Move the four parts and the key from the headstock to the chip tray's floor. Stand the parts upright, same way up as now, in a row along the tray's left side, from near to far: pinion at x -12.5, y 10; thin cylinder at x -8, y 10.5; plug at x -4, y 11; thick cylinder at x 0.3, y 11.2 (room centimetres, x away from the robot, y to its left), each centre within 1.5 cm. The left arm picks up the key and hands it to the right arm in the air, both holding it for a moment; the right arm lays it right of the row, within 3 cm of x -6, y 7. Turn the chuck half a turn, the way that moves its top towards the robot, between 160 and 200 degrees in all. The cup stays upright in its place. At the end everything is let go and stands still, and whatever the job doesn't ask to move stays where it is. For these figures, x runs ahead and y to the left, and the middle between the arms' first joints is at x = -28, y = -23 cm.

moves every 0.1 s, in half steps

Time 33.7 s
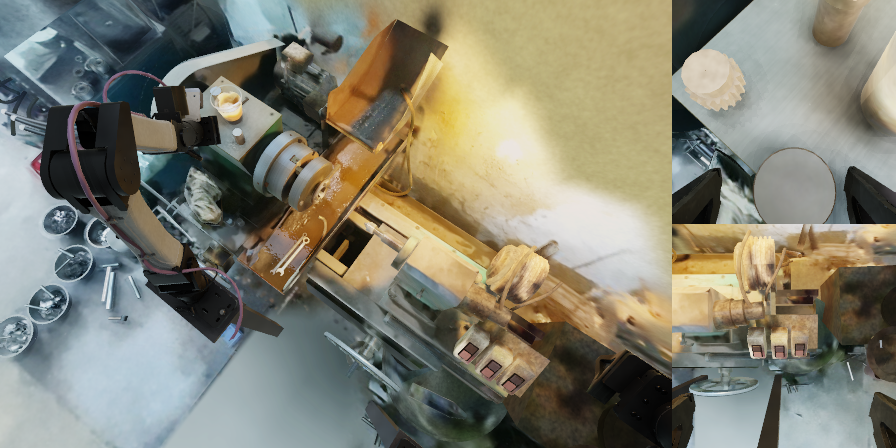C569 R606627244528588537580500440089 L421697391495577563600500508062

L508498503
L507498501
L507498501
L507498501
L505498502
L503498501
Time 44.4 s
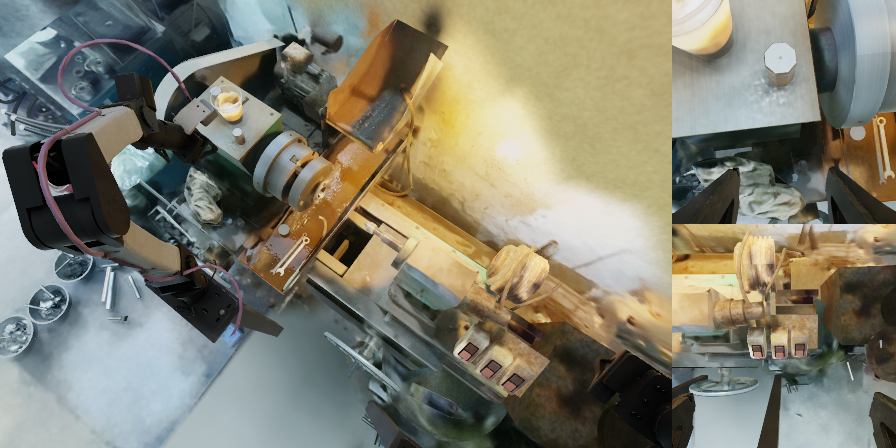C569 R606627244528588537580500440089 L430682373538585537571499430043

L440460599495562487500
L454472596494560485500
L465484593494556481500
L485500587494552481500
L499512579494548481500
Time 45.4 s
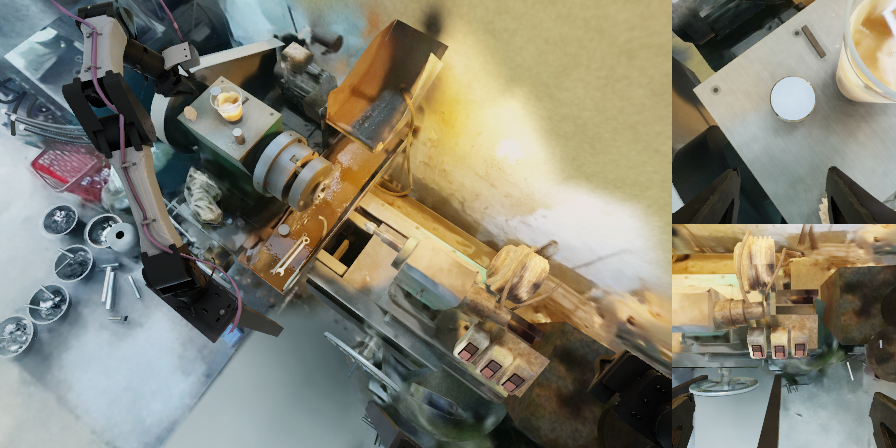C569 R606627244528588537580500440089 L417686415552584516528502404043

L531510502497508488500
L520502496497504488500
L517504495497502488500
L517504495497502488500
L517504495497502488500
L520504496497502488500
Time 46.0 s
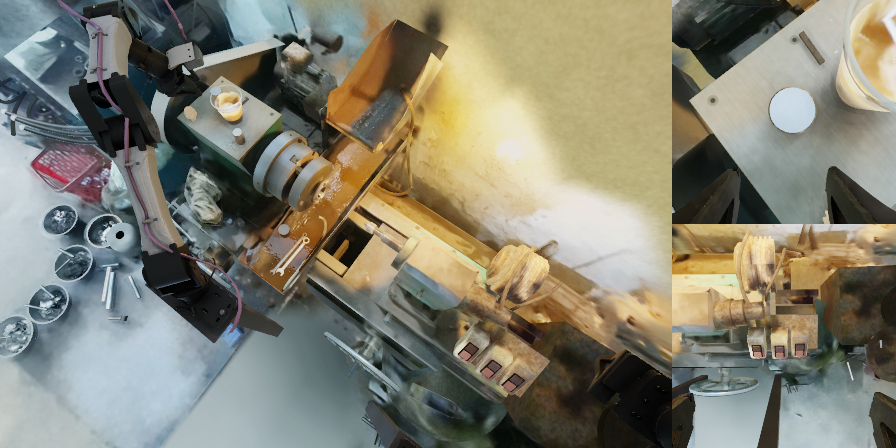C569 R606627244528588537580500440089 L418687415553584516526502403043

L520506496497502488500
L516506496496502491500
L510508493497502493500
L507508495
L504502498
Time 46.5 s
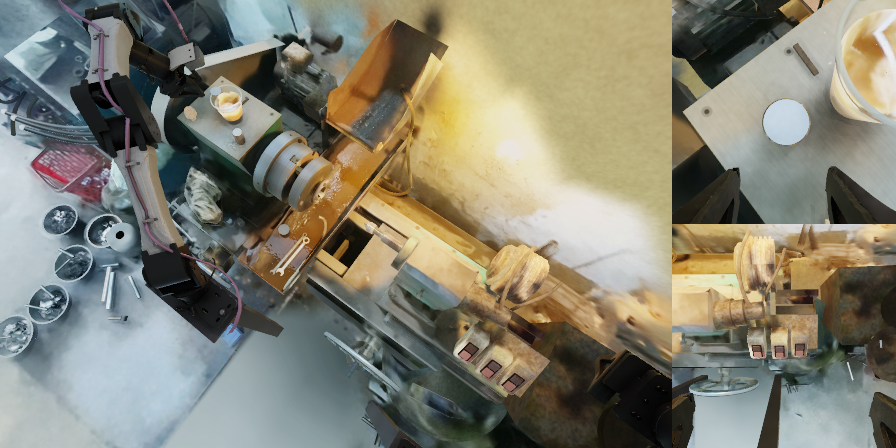C569 R606627244528588537580500440089 L420687415556581515525500403043

hold
hold
hold
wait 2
L510512502498502501500
L519520505498506501500
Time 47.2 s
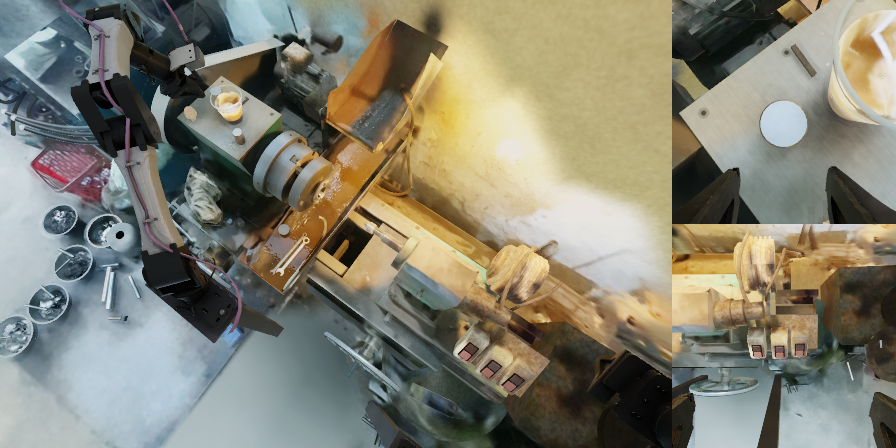C569 R606627244528588537580500440089 L420687415557581514525499403043

L519518505501506502500
L522516506501506502500
L518512507503506503500
L513510510505504502500
L510514509
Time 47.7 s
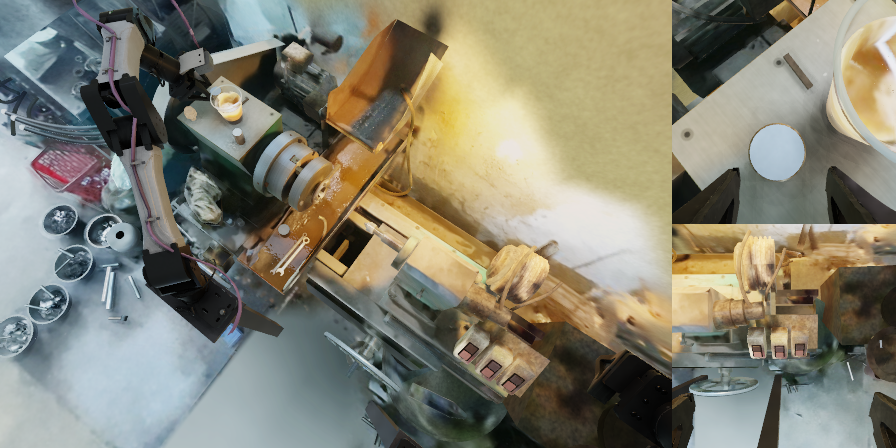C569 R606627244528588537580500440089 L425692415558581511521497402043

L509518507
L508512510503502503500
L510506513505502502500
L510506513505502502500
L508508514505502502500
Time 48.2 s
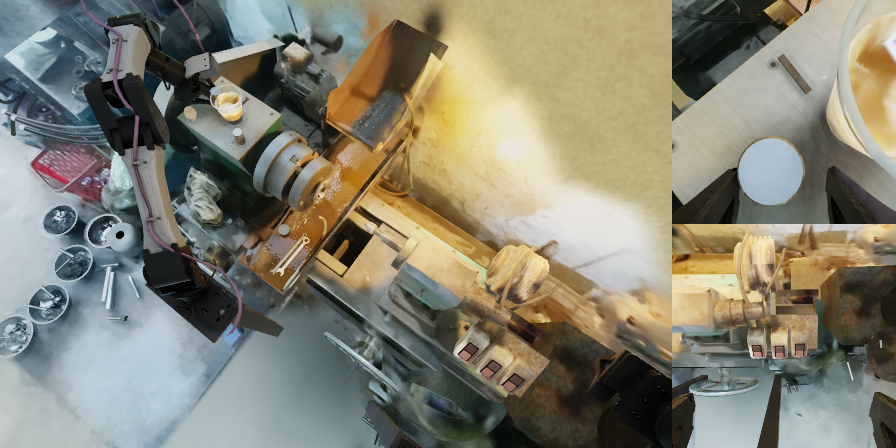C569 R606627244528588537580500440089 L426694415558581509520497402043

L505504511
L502502510
L500498511
L499498509
L499498509
L499498509
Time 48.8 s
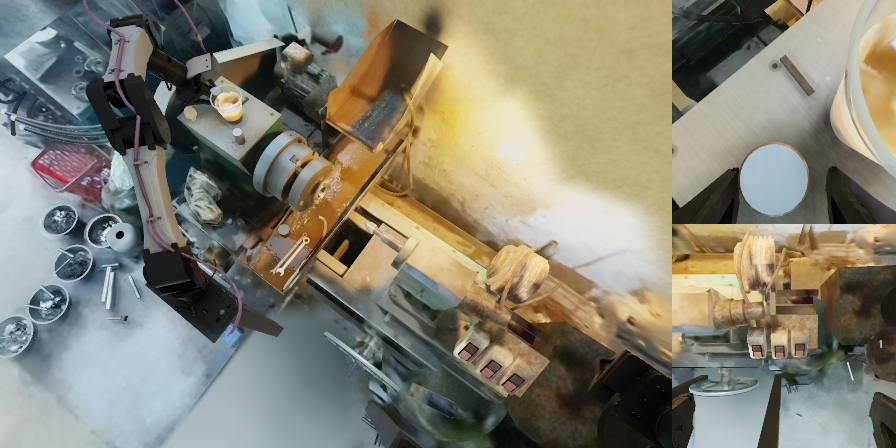C569 R606627244528588537580500440089 L427695415558581509519498402043

L501498508
L500498506
L500498504
hold
hold
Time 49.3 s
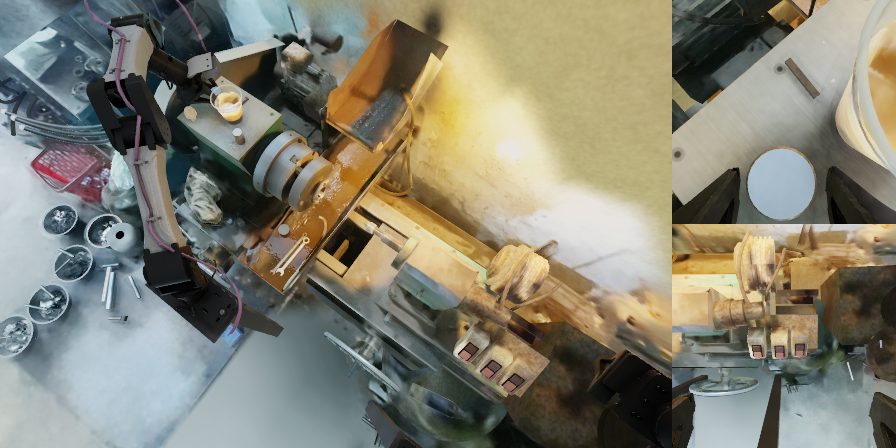C569 R606627244528588537580500440089 L427695416558581511519499402043

hold
hold
hold
L499502498498500501460
L499502498498500501460
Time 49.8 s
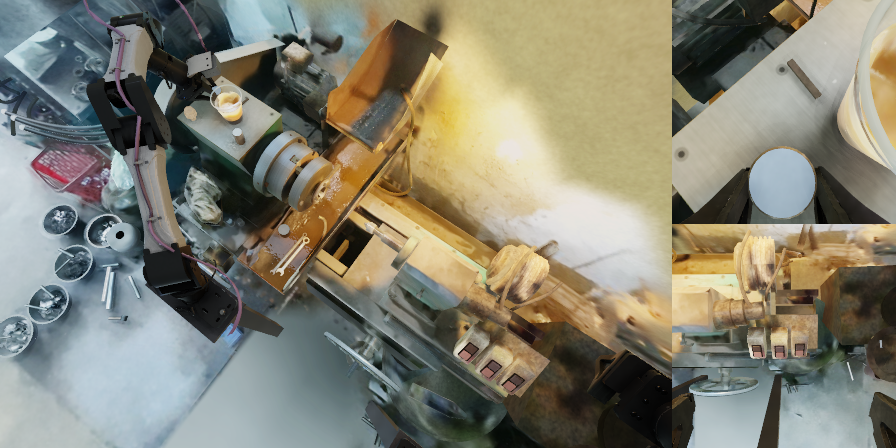C569 R606627244528588537580500440089 L427695416558581511519500402030

L499502498498500501470
L498502496498500501470
L498502496498500501470
L489482489496500500490
L478462483491498499490
L465436489498490501490
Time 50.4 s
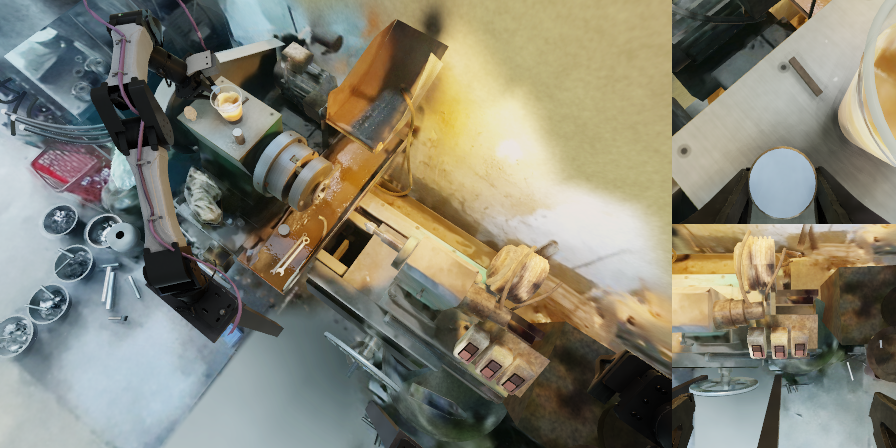C569 R606627244528588537580500440089 L427694417557582510519499402030

L456416495507482501490
L451402482509472501490
L445372488519462503490
L450354480528454505490
L456354469533448506490
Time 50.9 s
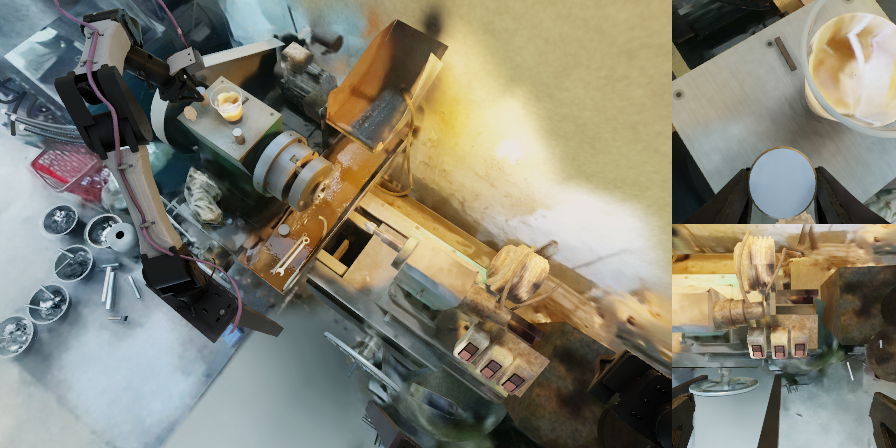C569 R606627244528588537580500440089 L420684407554582516537493407030

L468382440528442505490
L474410428526438504490
L492442414524432505490
L508460410524428505490
L534482410524426505490
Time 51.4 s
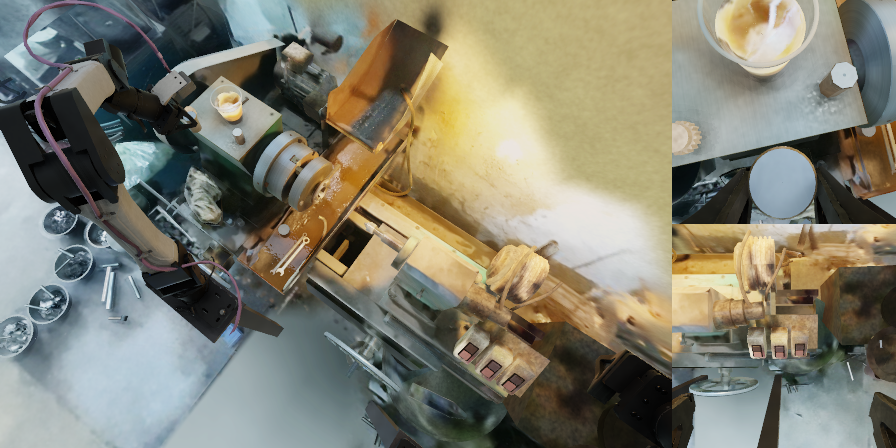C569 R606627244528588537580500440089 L422678380543584533570493429030

L549492421526424504490
L566506431526424504490
L571516437527424502490
L569518452532420499490
L566516461540418496490
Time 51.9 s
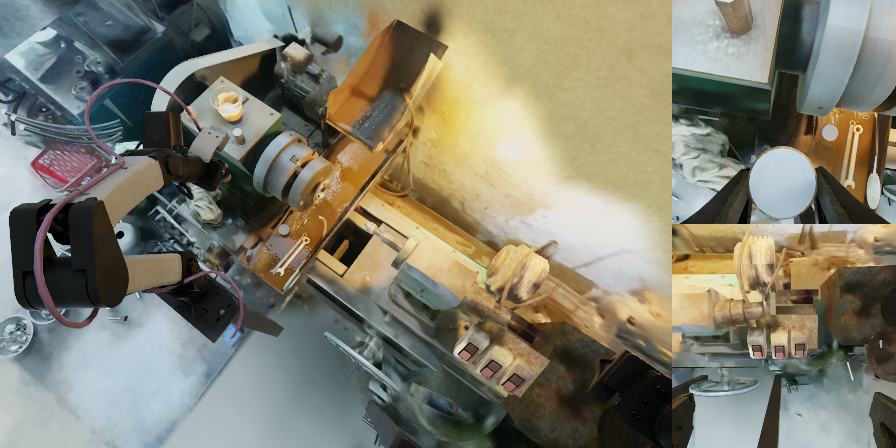C569 R606627244528588537580500440089 L442690353524586545591496458030

L573520482547424487490
L580524499553430476490
L574536516550442470490
L568538528547452467490
L553536543545458468490
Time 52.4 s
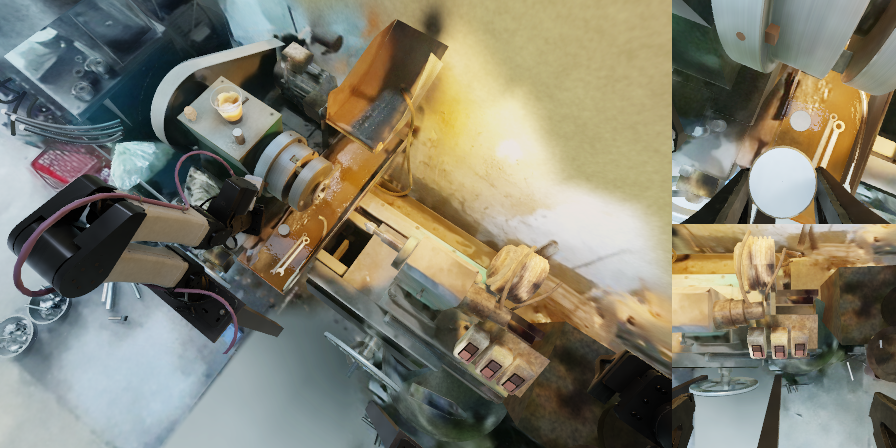C569 R606627244528588537580500440089 L456712337513586550597499477030

L550528551545464468490
L551530554543470469490
L551536550540476470490
L546554548535482474490
L545570546535488479490
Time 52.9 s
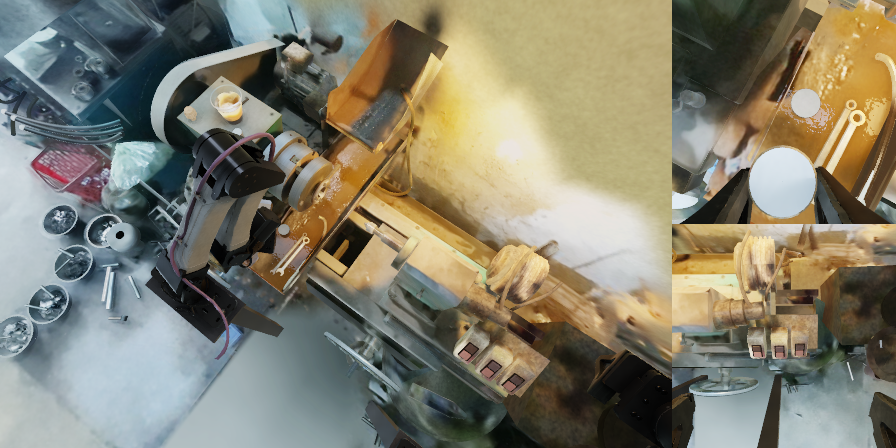C569 R606627244528588537580500440089 L458735333507586550599501486030

L534580544528492484490
L522580541524496490490
L516564548522494491490
L509556548523494493490
L503538542519494494490
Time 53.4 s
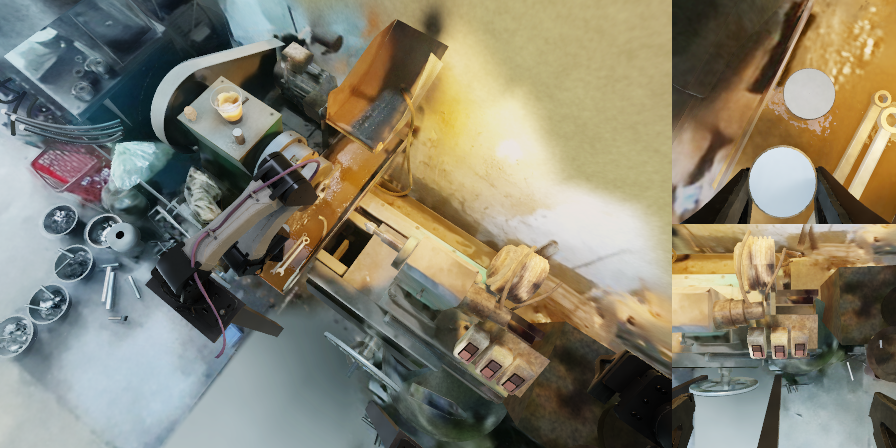C569 R606627244528588537580500440089 L460759334507585552599500486030

L500528535517494495490
L501514528516496497490
L506508526516496496490
L505502522516496496490
L503504518514496496490
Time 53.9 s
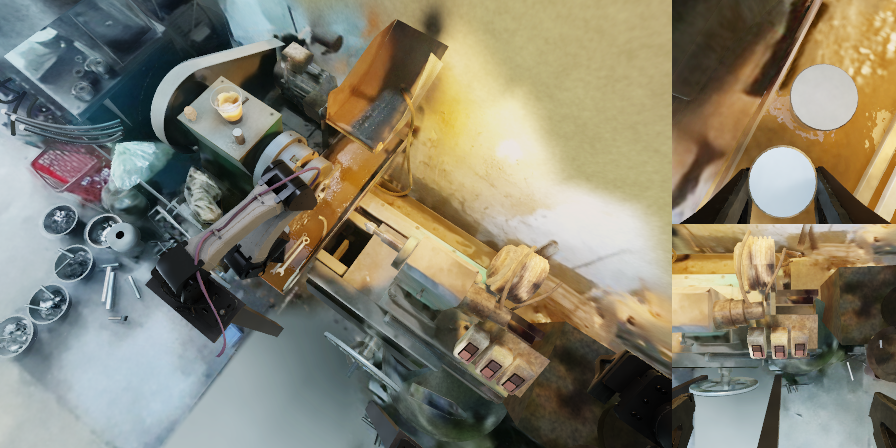C569 R606627244528588537580500440089 L460765336507583555599499488030

L500502511511498500490
L498502505
L496502500
L496502500
L495502498
L495502498
L495502498
L495502498
L495502498
L495502498
L495502498
L495502498
L495502498
L495502498498498501514
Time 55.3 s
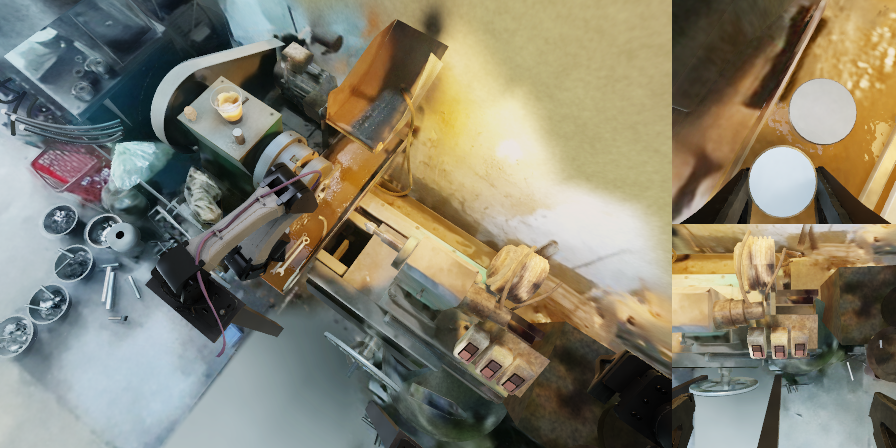C569 R606627244528588537580500440089 L460765337507581559599499489030

L495502498498498501507
L495502498498500501506
L496494500
L500490504
L500490504
L500490504
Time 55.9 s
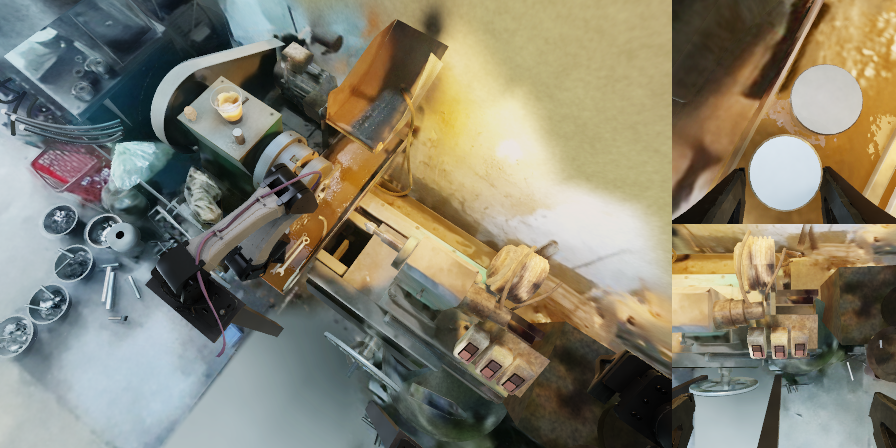C569 R606627244528588537580500440089 L460767336507582557599500488037

L502472504503498501500
L503456503501496502500
L502426499500498504500
L499406498500498506500
L486380487494500511500
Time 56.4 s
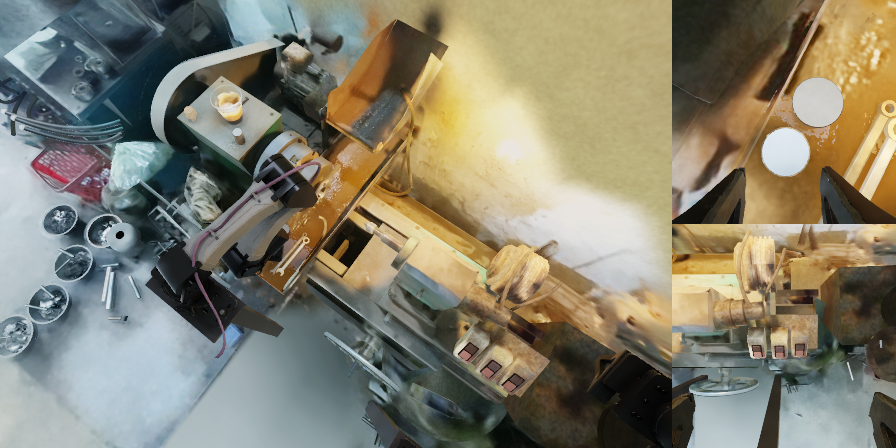C569 R606627244528588537580500440089 L459754334506584555599501488037

L473364477490500517500
L464368476486500519500
L457384475483500520500
L450408473477500523500
L444422469471498525500
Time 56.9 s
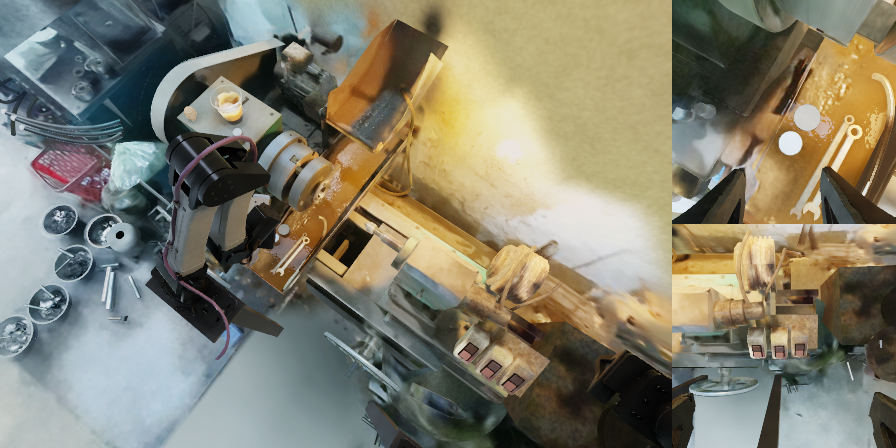C569 R606627244528588537580500440089 L458725335504584554599502489037

L446428469469500524500
L448432463464502524500
L460414487466502517500
L474394511469502509500
L479382559474500505500
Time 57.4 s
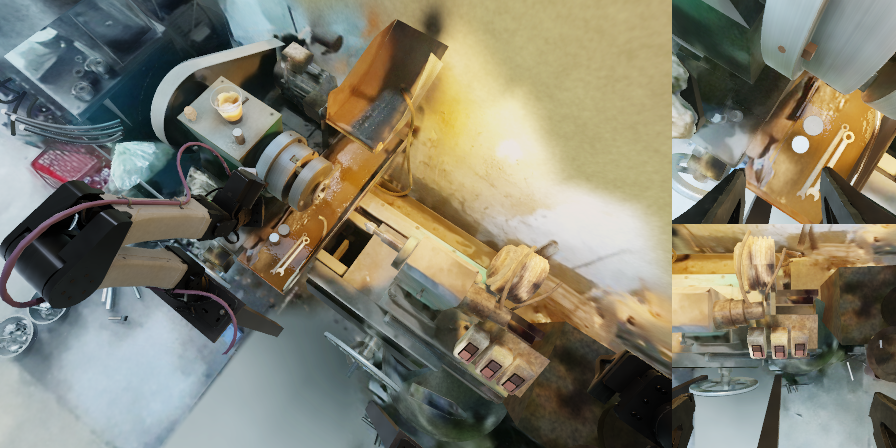C569 R606627244528588537580500440089 L454702341502587550600501494037

L483382594477498501500
L475408621477496501500
L473428637478494499500
L475450630480494500500
L477458620484494498500
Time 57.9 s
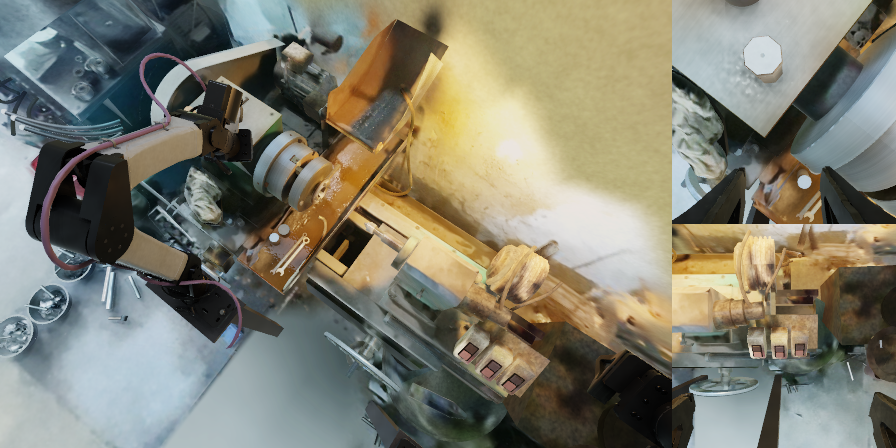C569 R606627244528588537580500440089 L448686371497591541600501504037

L487462592490498498500
L489466572495498498500
L497476538
L500482520499500498500
L501486508
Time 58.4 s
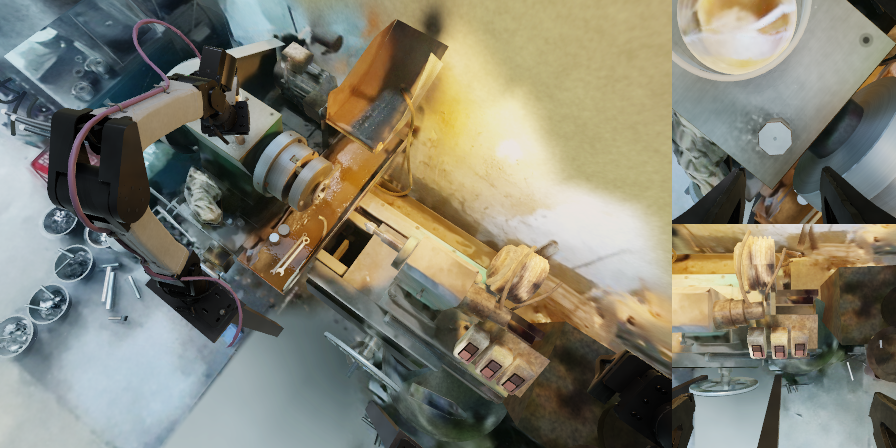C569 R606627244528588537580500440089 L446683382497592539600501507037

L501486508
L501486508
L502486510
L502486510
L502484510
L502486510
L499490509
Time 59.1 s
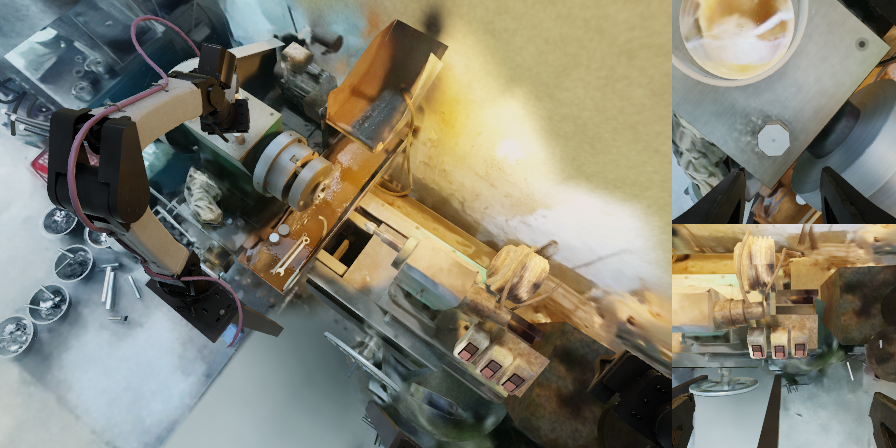C569 R606627244528588537580500440089 L446681383498592539600500506037

L499496503
hold
hold
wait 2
L497518514506502500512
L494536526510502498513
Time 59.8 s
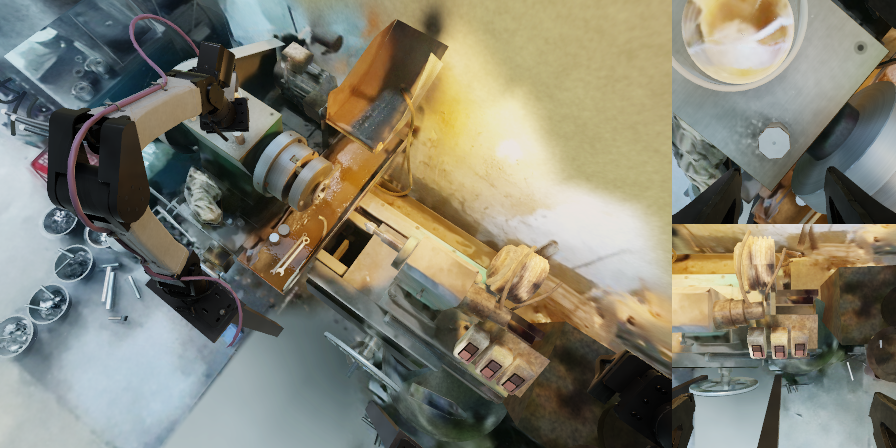C569 R606627244528588537580500440089 L446681383498592539600500506042

L491552525508502499508
L491562515
L498554510503500501500
L499546509
L499540509502500499500
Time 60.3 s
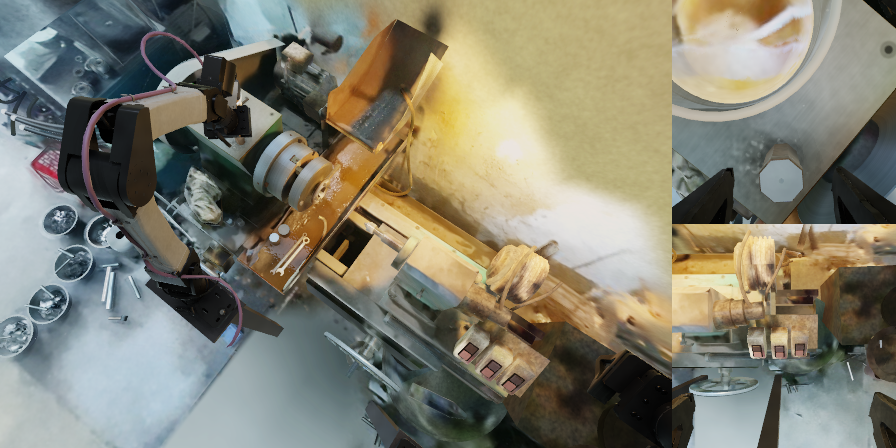C569 R606627244528588537580500440089 L445691386498591540600500506050

L499542503
L499532498
L497524493498500501500
L498514494
L498510496
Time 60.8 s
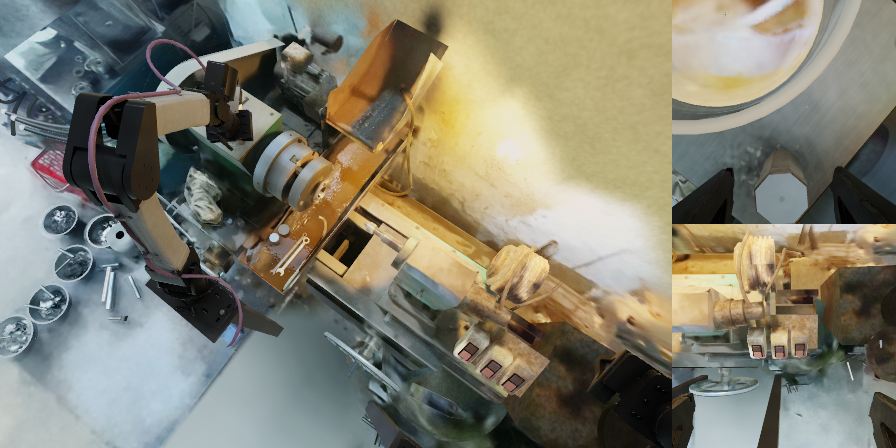C569 R606627244528588537580500440089 L445695386498592540600500506050

L498510496
L498510496
L498510496
L498508496
L498508496
L498504496
hold
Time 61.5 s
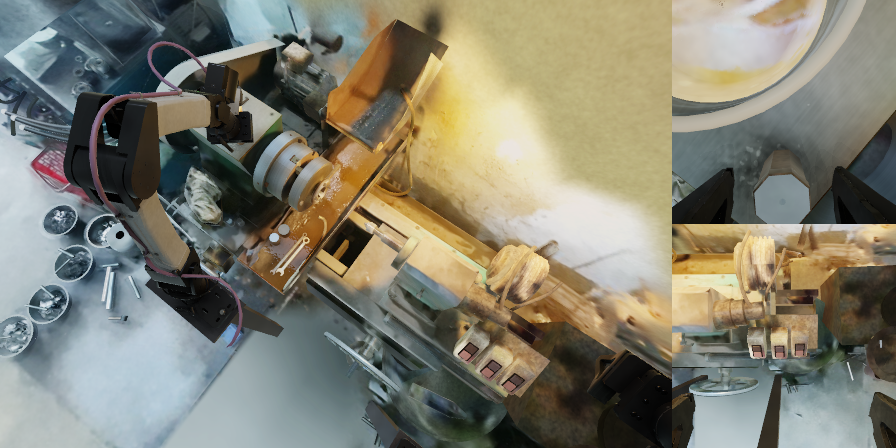C569 R606627244528588537580500440089 L444696386498592539600500506050

hold
hold
hold
L500500500500500500460
L500500500500500500460
L500500500500500500468
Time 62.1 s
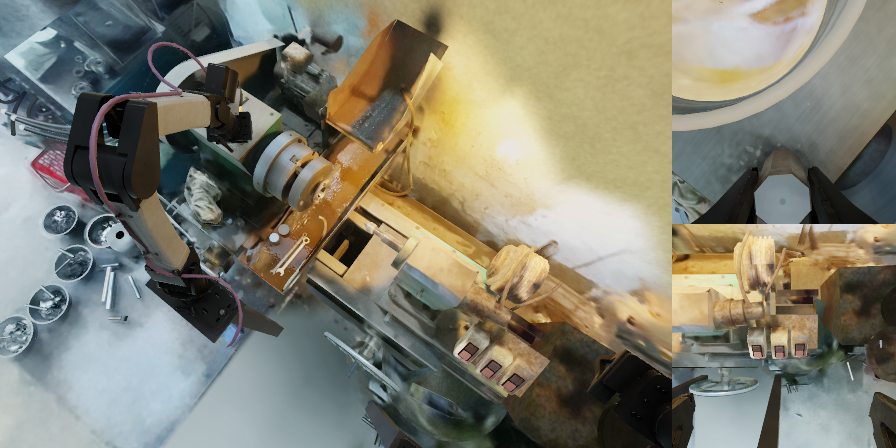C569 R606627244528588537580500440089 L444696386498592539600500506024

L500500500500500500476
L500500500500500500476
L500500500500500500476
L499484483494498500490
L497470467488498503490
L500432459490498502490
L505396456
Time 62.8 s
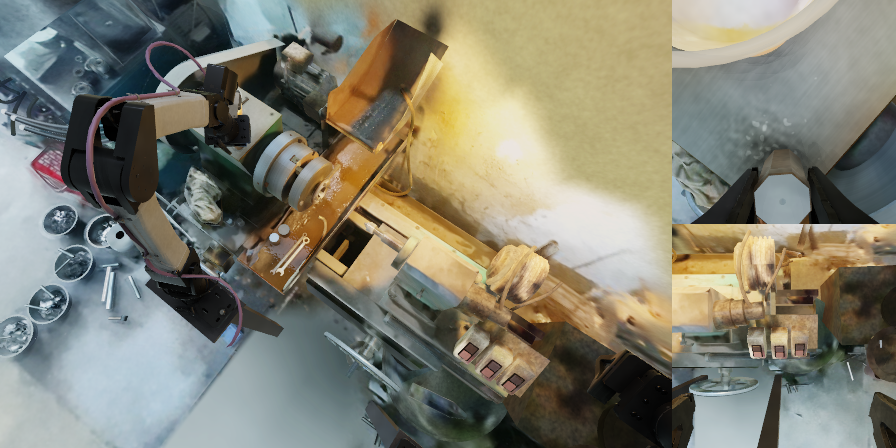C569 R606627244528588537580500440089 L443695381497594533600502506024

L518388451508502499490
L527396450522504495490
L534452412520508496490
L534506379514508496490
L533542371512506497490
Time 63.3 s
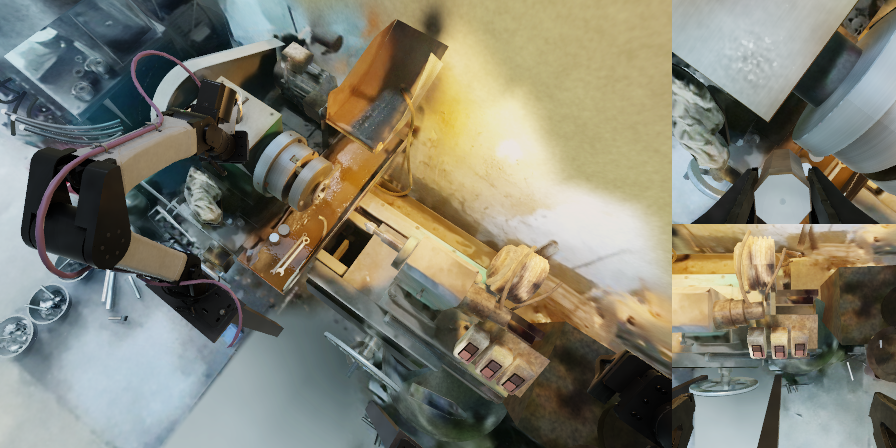C569 R606627244528588537580500440089 L448687361500593537600500500024

L534548386517504495490
L543550421529502488490
L549556447536502483490
L554570473536500478490
L558576493537498476490
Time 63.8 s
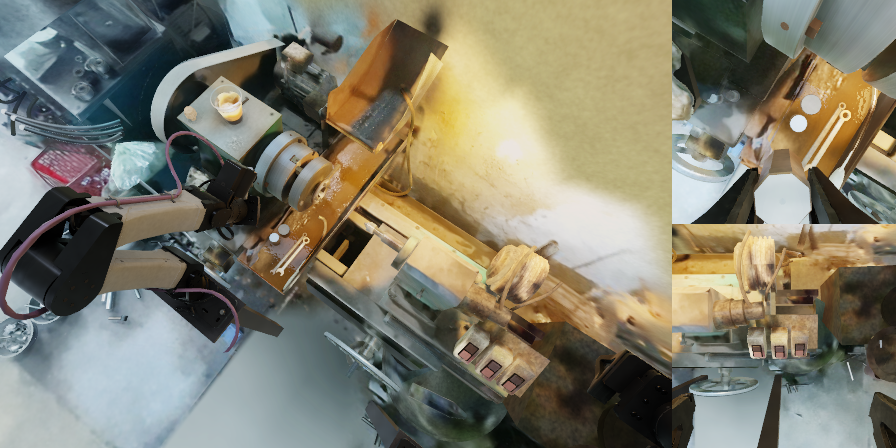C569 R606627244528588537580500440089 L453707336505592539600498491024

L555574512535496474490
L555566522533496475490
L555554533533496475490
L560552540533496475490
L550566537528498479490
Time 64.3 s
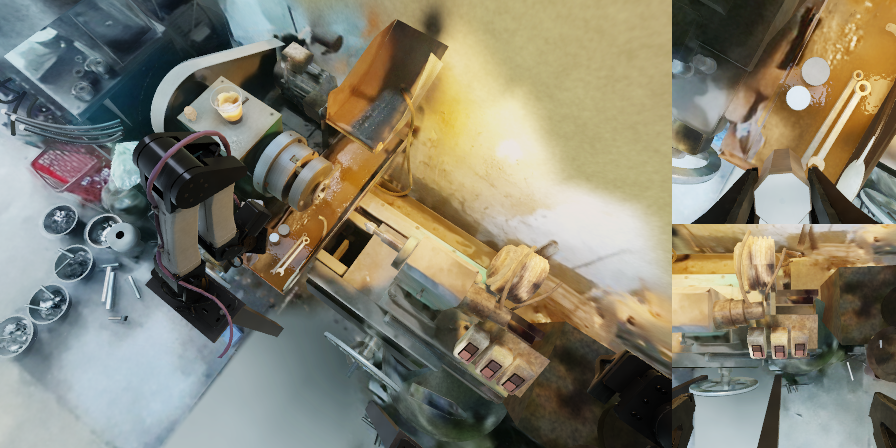C569 R606627244528588537580500440089 L454731327505592538599499488024

L542580532522498484490
L532592534519498488490
L527596534516500491490
L518588533513500495490
L511580532509500496490
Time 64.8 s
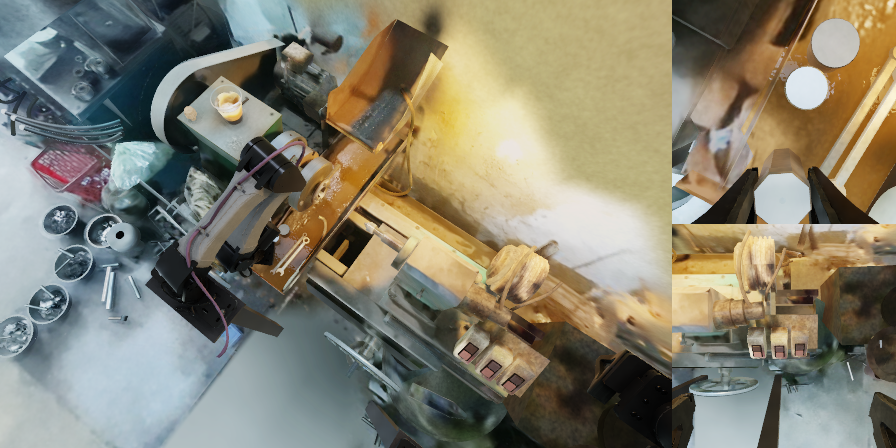C569 R606627244528588537580500440089 L454754327505593537599500488024

L510562528509500496490
L502552521507498497490
L502540510
L503532507504500500490
L506526508
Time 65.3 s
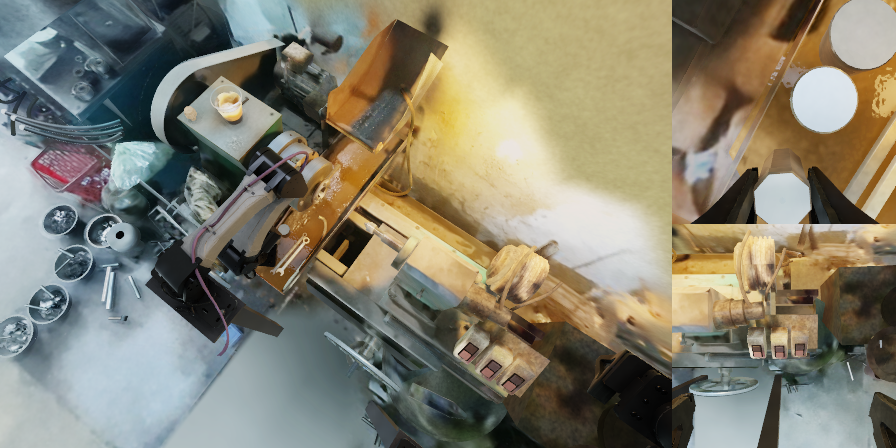C569 R606627244528588537580500440089 L454765328505592539599500488024

L506524508
L504516505
L502508504
L502504504
L500504504
L502504504
L502504504
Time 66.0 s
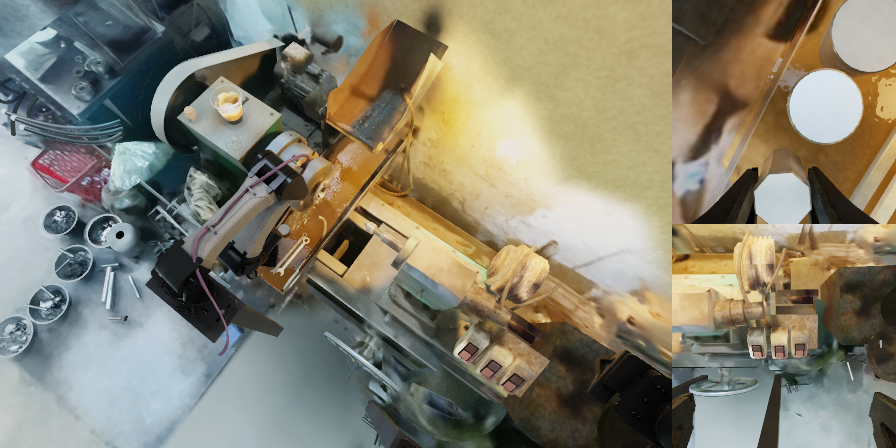C569 R606627244528588537580500440089 L454767329505592540599499488024

L502504504
L501504502
hold
hold
hold
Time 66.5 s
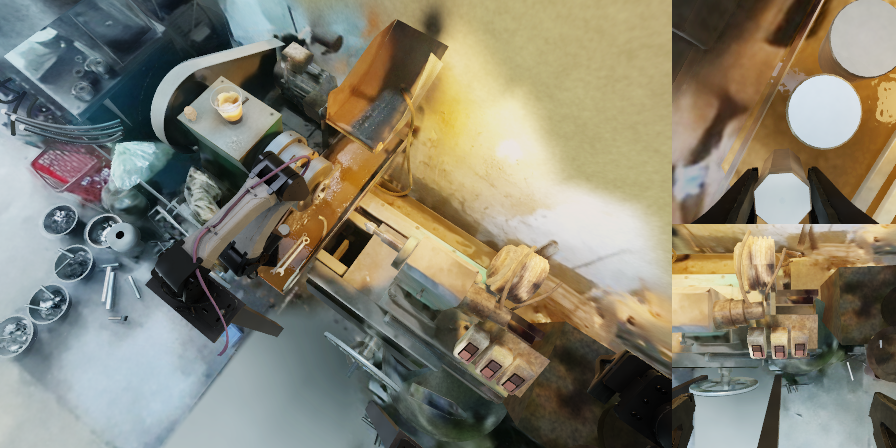C569 R606627244528588537580500440089 L454767329505591541599500488024

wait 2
L499504498497500499514
L499504498497500499507
L499504498497500499506
L497500493
L497498493
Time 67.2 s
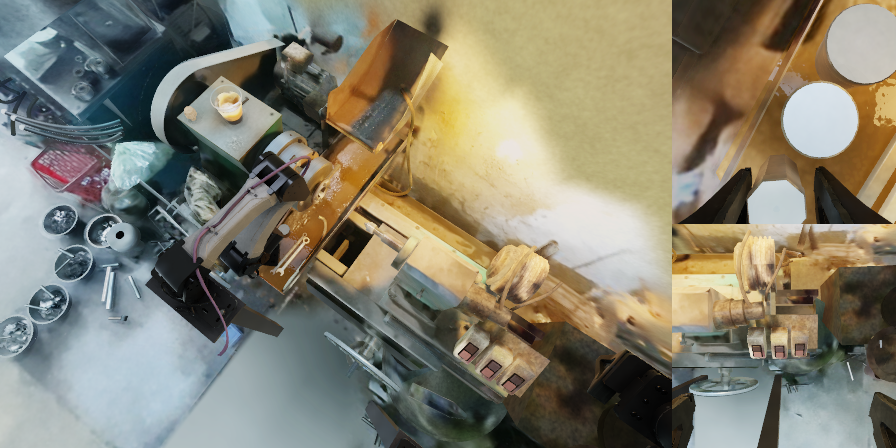C569 R606627244528588537580500440089 L455767330505591542599499489031

L497498493
L495498493
L496480491497498503500
L496462491495498504500
L496432486494498507500
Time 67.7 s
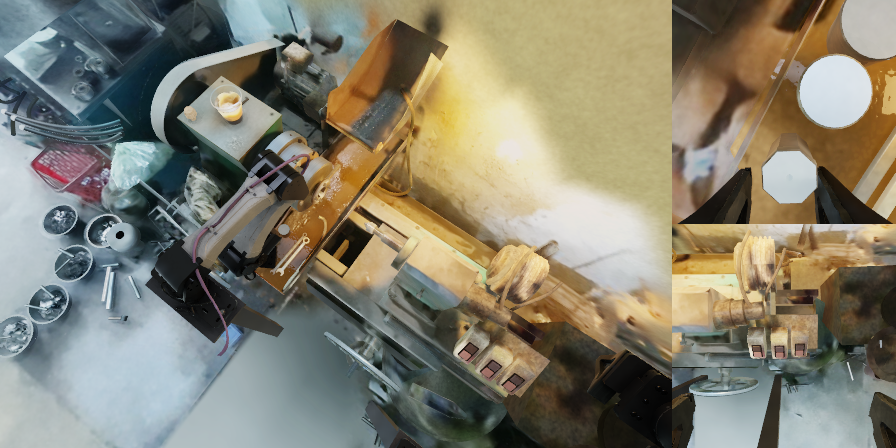C569 R606627244528588537580500440089 L453765327503593538599501489031

L501412491498498505500
L489386479493500509500
L474370463489502515500
L463372464485504517500
L460386467484506518500
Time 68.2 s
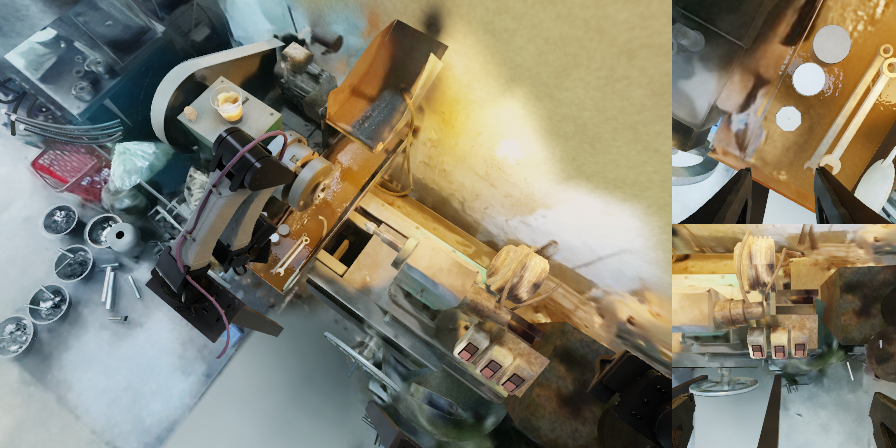C569 R606627244528588537580500440089 L453739324502594535599503487031

L460408471480508519500
L459418470475512519500
L463420470473516518500
L466420471470520517500
L476404489471528512500
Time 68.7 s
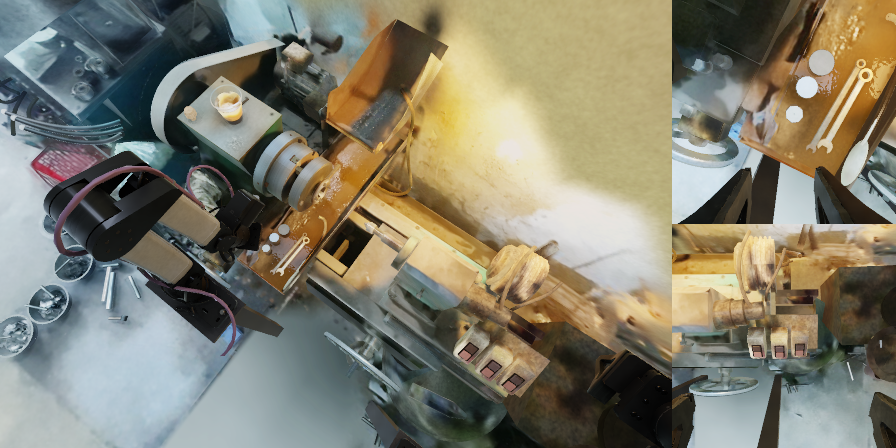C569 R606627244528588537580500440089 L451718327503594533598503483031

L491384515474534506500
L489372557484538503500
L485372582490542498500
L460398606493538499500
L448416624497536497500
